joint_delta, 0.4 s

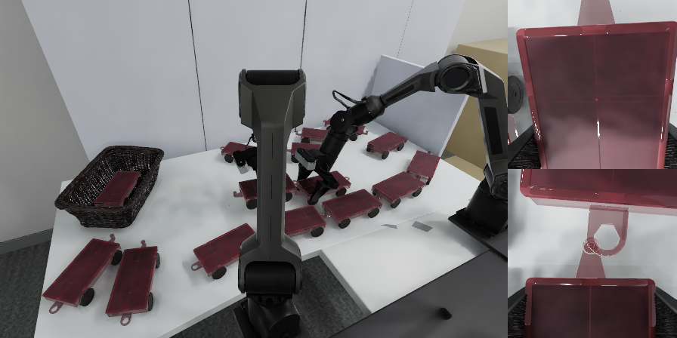R joints 40 121 -73 31 34 -73, 291 29 32, 0 42 -91, 100 -3 -1, 74. L joints -26 112 -72 0 58 -106, 309 158 68, -8 3 -100, 99 -14 -8, 74. Camera -229 435 569, 74 -33 -58, -41 -91 0

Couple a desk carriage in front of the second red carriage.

R500500500500500500488 L500503505494499496488
